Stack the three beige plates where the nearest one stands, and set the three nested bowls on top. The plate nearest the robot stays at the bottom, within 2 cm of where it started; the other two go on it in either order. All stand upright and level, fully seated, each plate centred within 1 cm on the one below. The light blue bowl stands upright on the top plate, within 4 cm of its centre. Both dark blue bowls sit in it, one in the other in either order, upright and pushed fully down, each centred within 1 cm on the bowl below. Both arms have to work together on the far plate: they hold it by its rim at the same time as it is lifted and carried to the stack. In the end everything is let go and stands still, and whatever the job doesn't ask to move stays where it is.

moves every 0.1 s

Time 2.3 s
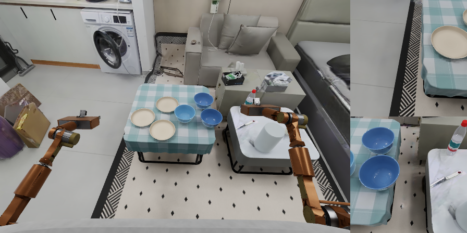C549 R602666417499558581600500502084e610645276 L381678402500558581600500500084e379648259 E500547

B505501498
R500503498 L499498501 B510502497
R500502498 L499498501 B514504496
R500501498 B518505496
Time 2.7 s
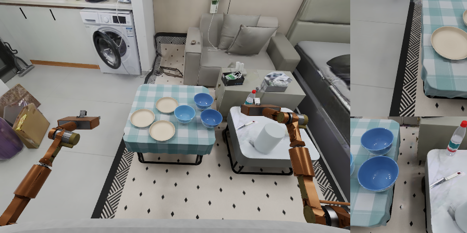C549 R603666418499558581600500502084e610645277 L381678403500558581600500500084e379649260 E500547

R499502498 B518506496
R499502499 L499499501 B519506496
B519506496
B519505495
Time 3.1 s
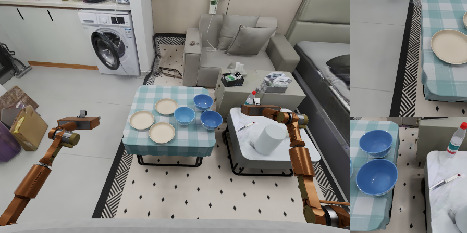C548 R604662421498558581600500502084e612642280 L383674405500558581600500500084e381645262 E500547

B519505495
B518505495
B518506495
B518506495
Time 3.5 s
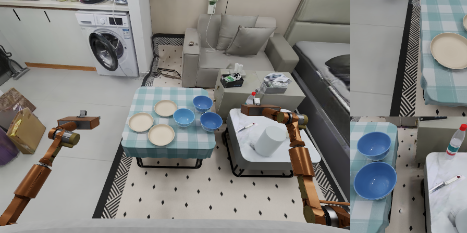C548 R610660418498558581600500502084e618639277 L389672401500558581600500500084e387643258 E500547

B518506496
B519506496
B519506496
B519506495
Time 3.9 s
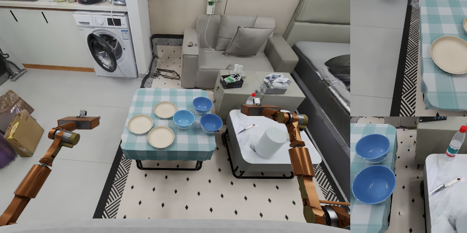C547 R607661421499558581600500501084e614640280 L386673407501558581600500499084e382644264 E500547

B519506495
B518506495
B518506495
B518506496
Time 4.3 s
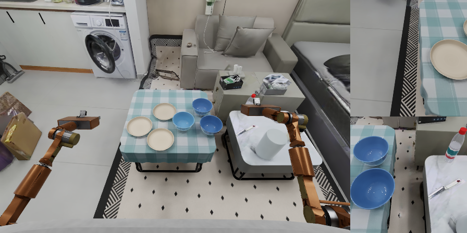C548 R607665420499558581600500501084e614644279 L386677406501558581600500499084e383647263 E500547

B518505496
B519505496
B519505495
B519506495
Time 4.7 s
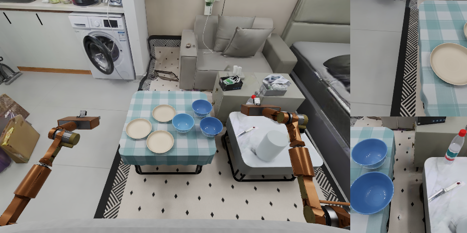C548 R607661420500558581600500500084e613640279 L386673407501558581600500499084e382643264 E500547

B519506495
B518506495
B518506496
B518506496
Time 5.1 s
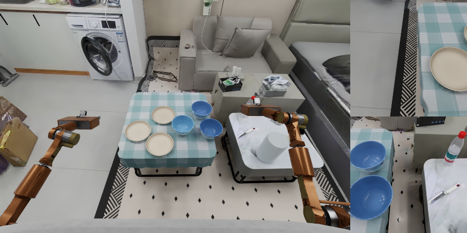C548 R604665416499558581600500501084e610644275 L383677402501558581600500499084e379648260 E500547

B518506495
B519506495
B519506495
B519506495
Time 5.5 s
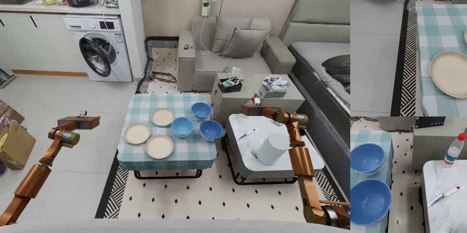C548 R608665420499558581600500502084e616644279 L387677404500558581600500500084e385647261 E500547

B519506495
B518506496
B518506496
B518505496
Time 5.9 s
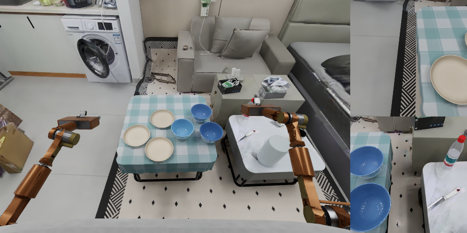C548 R605661421500558581600500500084e612640280 L384672408501558581600500499084e380643265 E500547

B518505495
B519505495
B519506495
B519506495
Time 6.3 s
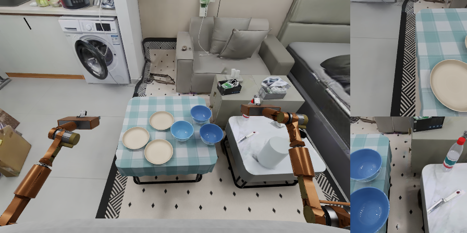C548 R606666421500558581600500500084e612645280 L385678409501558581600500499084e381648266 E500547

B519506495
B518506496
B518506496
B518506495
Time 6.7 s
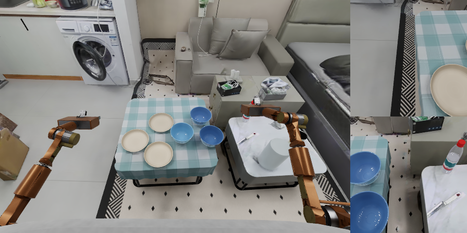C548 R606665420500558581600500500084e613644279 L385677407501558581600500499084e381647264 E500547

B518506495
B519506495
B519506496
B519506496
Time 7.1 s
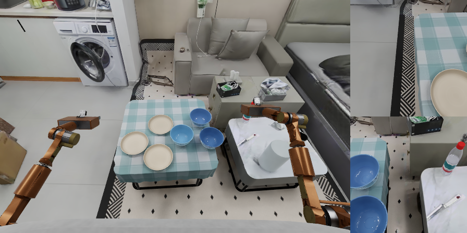C548 R605664419500558581600500500084e611643277 L384676406501558581600500499084e379647263 E500547

B518506495
B518506495
B518506495
B518505495
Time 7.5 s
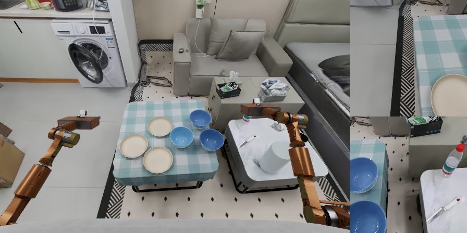C548 R607665418500558581600500501084e614644277 L386677405501558581600500499084e382648262 E500547

B519505496
B519506496
B519506496
B518506495
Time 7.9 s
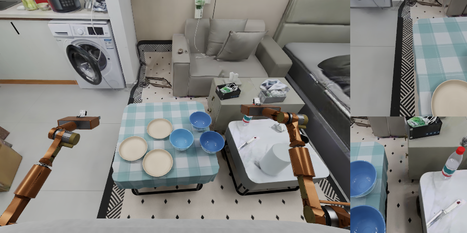C548 R608664417500558581600500500084e614644276 L387676405501558581600500498084e382647262 E500547

B518506495
B518506495
B518506495
B518506496
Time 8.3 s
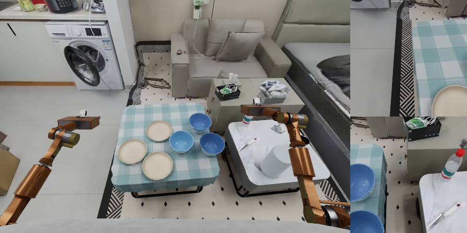C547 R606660424499558581600500502084e614640283 L385672408500558581600500500084e383643265 E500547

B519506496
B519506496
B519506495
B518506495
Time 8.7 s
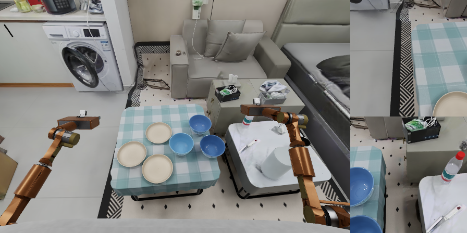C548 R606663421499558581600500501084e613642280 L385675407501558581600500499084e382646264 E500547

B518506495
B518506496
B518505496
B519505495
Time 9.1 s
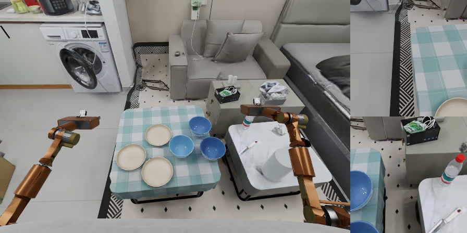C548 R603660417500558581600500500084e609639276 L382672405502558581600500498084e377643263 E500547

B519506495
B519506495
B518506495
B518506496
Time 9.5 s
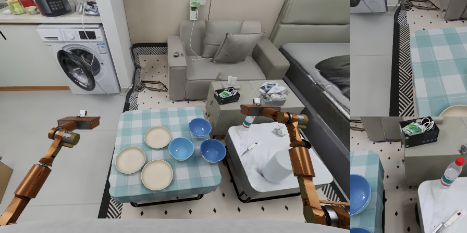C548 R607662419499558581600500501084e614641278 L386674405501558581600500499084e382644263 E500547

B518506496
B518506496
B518506495
B518506495
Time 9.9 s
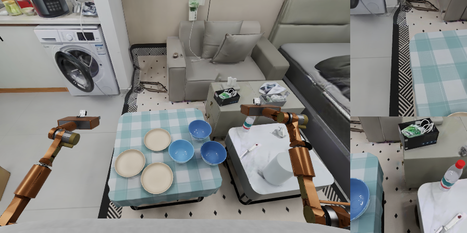C548 R608666418500558581600500501084e614646277 L387678405501558581600500499084e383649262 E500547

B518506495
B519506495
B519506495
B519506496
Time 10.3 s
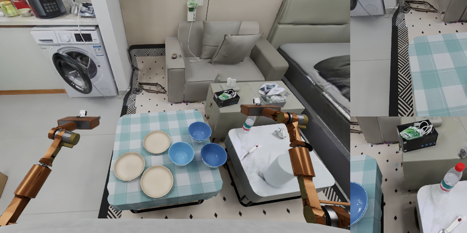C549 R611665418500558581600500500084e617644277 L390677406501558581600500499084e385648263 E500547

B518506496
B518506496
B518505495
B518505495
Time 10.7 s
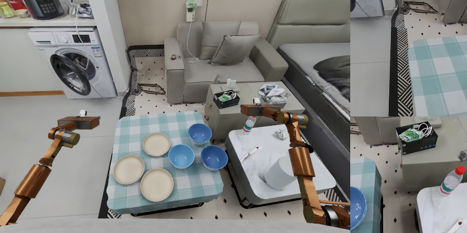C549 R604668418500558581600500501084e610647277 L382680405501558581600500499084e379650262 E500547

B518506495
B518506495
B518506495
B519506496
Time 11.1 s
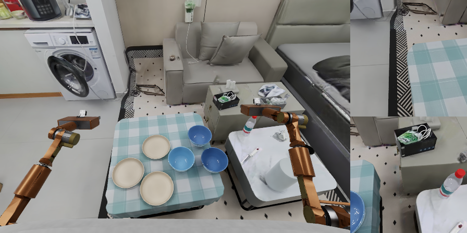C547 R609662425499558581600500501084e615641284 L387674411501558581600500499084e384644268 E500547

B519506496
B519506496
B519506495
B518506495
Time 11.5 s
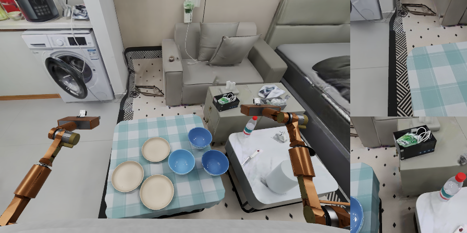C548 R604665420500558581600500500084e609644279 L383677409502558581600500498084e378647266 E500547

B518506495
B518506495
B518506496
B518506496
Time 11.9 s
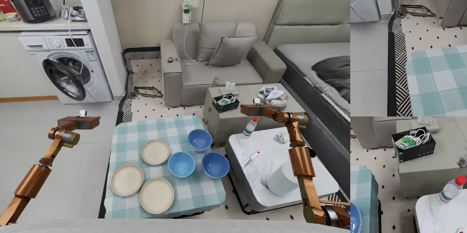C548 R612665416499558581600500502084e620644275 L391677401500558581600500500084e389648259 E500547

B518506495
B518506495
B514504497
B509503498
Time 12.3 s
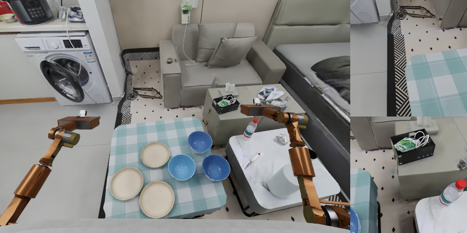C548 R608666420500558581600500501084e615645279 L387678407501558581600500499084e383649264 E500547

hold
hold
hold
hold
hold
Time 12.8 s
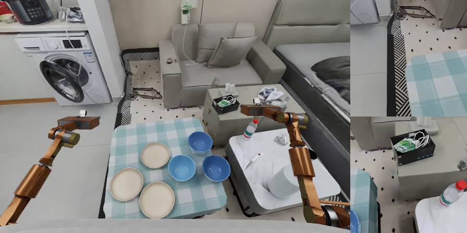C548 R609665418500558581600500501084e615644277 L388677405501558581600500499084e384648263 E500547

L501504494499499499460
L502509488498499497460
L505520474496498494465
L508529462494496492481
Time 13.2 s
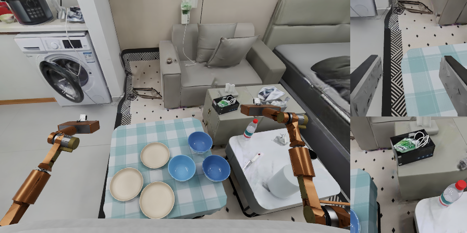C548 R609665418500558581600500501084e615644277 L389683398503561579600494501035e385648256 E500547

L510537453492495490493e498501463
L511539450491495488500e492499462
L509541447491495489500
L510540447491494489500
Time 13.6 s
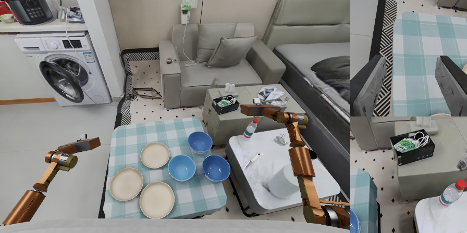C548 R609665418500558581600500501084e615644277 L393699377507571570597478511032e385648241 E500547

L512541446491494488500e496495462
L512540447492495488500e489492463
L508541446491495489500
L510541446491494489500
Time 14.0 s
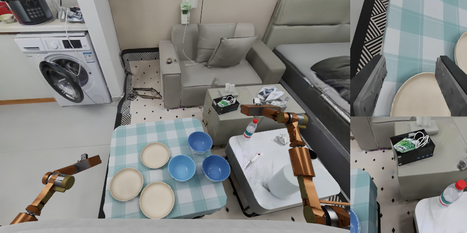C548 R609665418500558581600500501084e615644277 L398715355515577563590464523032e384645226 E500547

L511540447491494488500e491490470
L511540447491495488500e483489473
L510538449492496489500
L509537450492495489500
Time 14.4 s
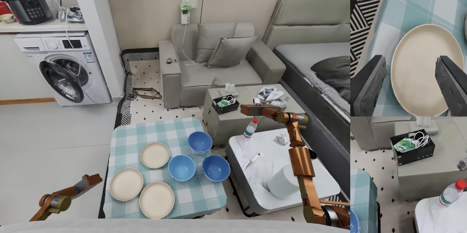C548 R609665418500558581600500501084e615644277 L403732333525580554580452535032e381642216 E500547

L509534462493496492500
L508531475495497494500
L507523491498498496500e488500508
L505517503e489502513
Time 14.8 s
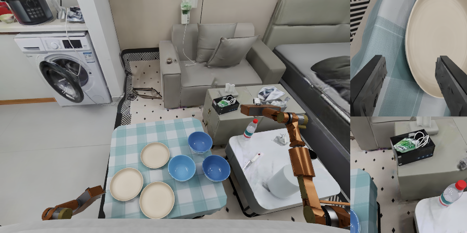C548 R609665418500558581600500501084e615644277 L406744324529581550574448542032e378641215 E500547

L502509505
L501502502
hold
hold
L501506502
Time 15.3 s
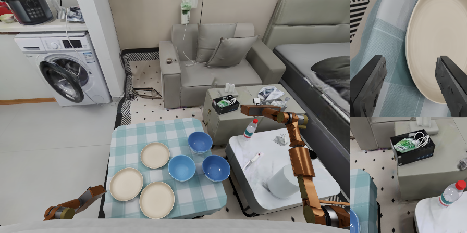C548 R609665418500558581600500501084e615644277 L406746325529581550574448542032e378642218 E500547

L502512504
L506518510
L509523515
L509521514
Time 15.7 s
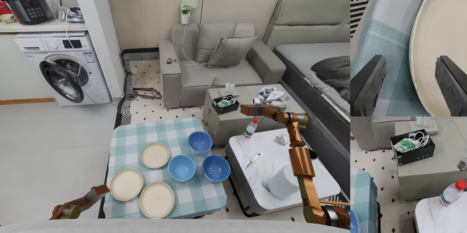C548 R609665418500558581600500501084e615644277 L409754329529582550575448542032e379644224 E500547

L507517513e499505523
L505514510e497503520
L503511508
L503505505500500500469
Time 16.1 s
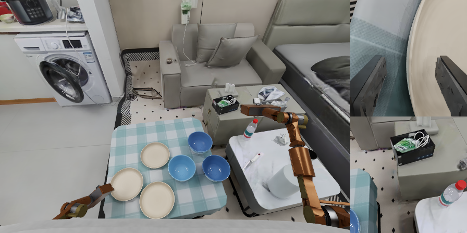C548 R609665418500558581600500501084e615644277 L411759332529581550575448541032e380646231 E500547

L501501503500500500469
L500500501500500500489
hold
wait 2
L500492500
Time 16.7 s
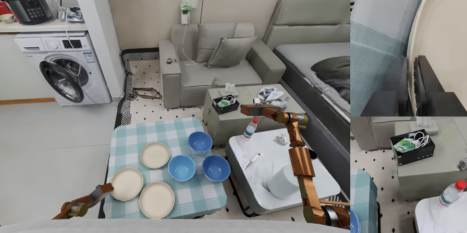C548 R609665418500558581600500501084e615644277 L412759333529582550575448541003e380646231 E500547

L500483500
L507473496
L513467493
L530478485
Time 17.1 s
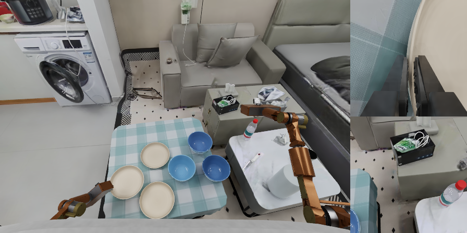C548 R609665418500558581600500501084e615644277 L414749332529582550575448541003e382645225 E500547

L544492478e530497478
L556497474e537496479
L557500471
L558500472
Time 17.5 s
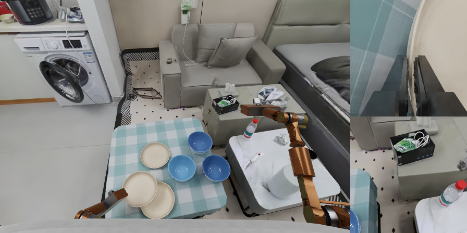C548 R609665418500558581600500501084e615644277 L438747320529582550575448541003e399643214 E500547

L560500472
L551500477
L540501481
L523506489
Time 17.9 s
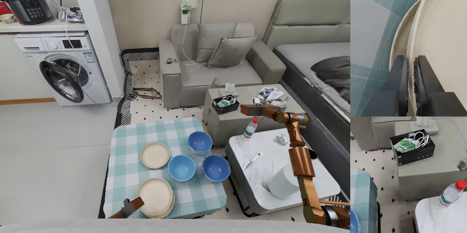C548 R609665418500558581600500501084e615644277 L458748311529582550574448542003e405641211 E500547

L510511495
L504507499
hold
hold
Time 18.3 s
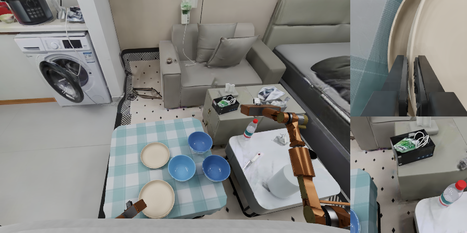C548 R609665418500558581600500501084e615644277 L459750310529582549575448542003e405641213 E500547

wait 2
L499505502
L498511504
L498512504
L500512502e493505512
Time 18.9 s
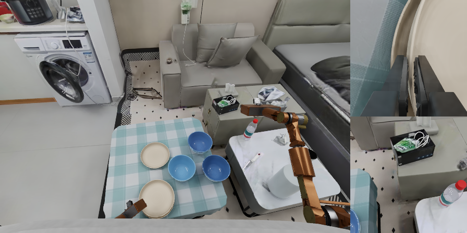C548 R609665418500558581600500501084e615644277 L459754311529582550574448542003e405643216 E500547

L500507501500500500519e490504510
L499502502500501501519
L500500500500500500508
hold
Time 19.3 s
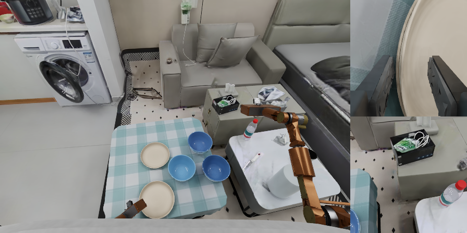C548 R609665418500558581600500501084e615644277 L459755311529582550575448541021e403643218 E500547

hold
hold
hold
R495503495499501501460 L498495497
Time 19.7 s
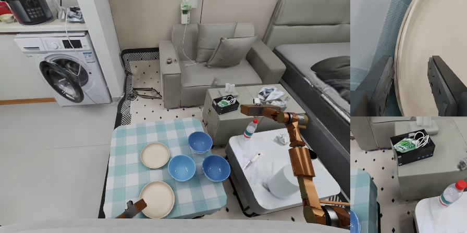C548 R609665418500559581600500500074e614645277 L459755312529582550574448541021e402643218 E500547

R491506491498502503460 L496489493
R480513482496504506460 L493484496499499500508e475498496
R470520473494505508471 L492482499499499500508e470499501
R460526466493506510486 L493487518499497499500
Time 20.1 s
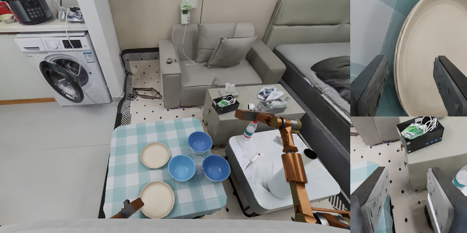C548 R599672410499564577599509494024e605646271 L456749312529582549574448543029e394643218 E500547

R458527464492508511495 L495493534498494498500
R455528461491508512500 L498493551497492497500
R456527462492507512500e481502475 L498493560496490496500e492512555
R455529461492508512500e488502475 L498493564496490496500e493509560
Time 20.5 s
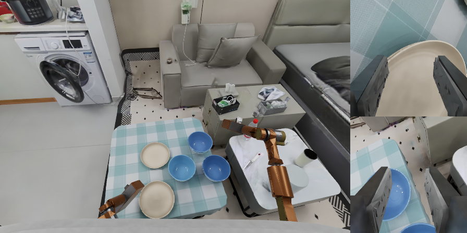C548 R580684394495572569594526479021e592647260 L455746332526583548564447556029e392647235 E500547

R458529461491507511500 L498492565497491497500
R457528461491507512500 L498493563497490497500
R455527461492508512500e484498476 L498492562497490496500
R456527462492508511500e493499479 L500499549497493497500e503497550
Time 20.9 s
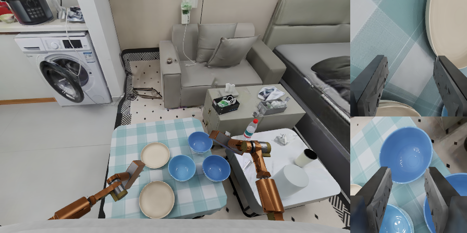C548 R561695378489579561585539465021e584646250 L454744357524585547553448567029e395648256 E500547

R457529461491507511500 L502505542498495498500e504495547
R457527462492507511500 L502508528
R457527462492508512500e490497480 L505509516
R456528461491508512500e497498483 L504506507
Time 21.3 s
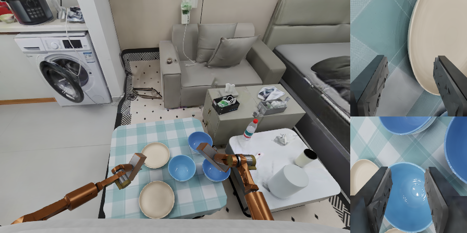C548 R543707362481583552572547450021e578645241 L455748367523585547551448569029e397647269 E500547

R459528462491507511500 L501501502
R462526468493507510500 Le491498506
R466524473494506508500e505501495 Le490498508
R476528490496503505500e510505511
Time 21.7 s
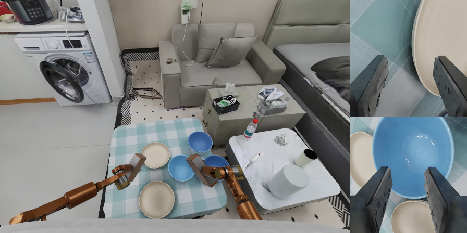C548 R527719349474585545560551439021e577645238 L455749366523586546550449570029e396646271 E500547

R484533506
R490525512
R493515510e513505521
R497508505e514505514 Le492498506
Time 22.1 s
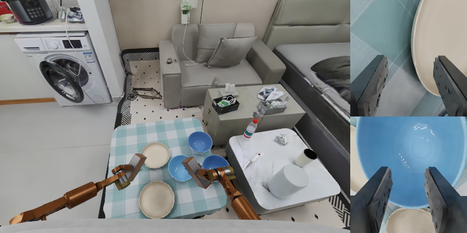C548 R523729352474586545560551438021e580646246 L455749366523586546550449570029e396646271 E500547

R501501502 Le493498506
hold
hold
hold
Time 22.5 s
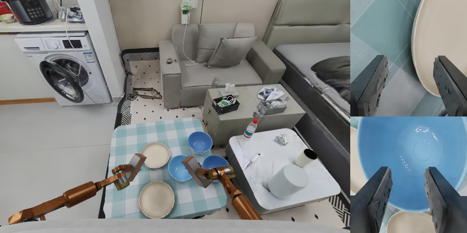C548 R523729353474585545560551438021e582646247 L454749366523586546551449569029e395646272 E500547

hold
L504505504499498499500
L507510509499497498500
L509515512
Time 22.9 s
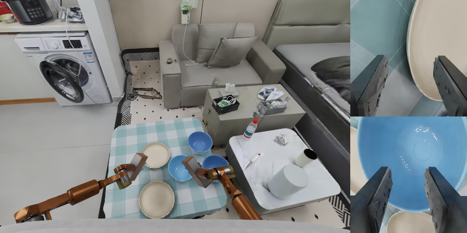C548 R523729353474585545560551438021e582646247 L457752369523585546548448571029e398645275 E500547

L508520513
L507517511
L506511509
L504508507
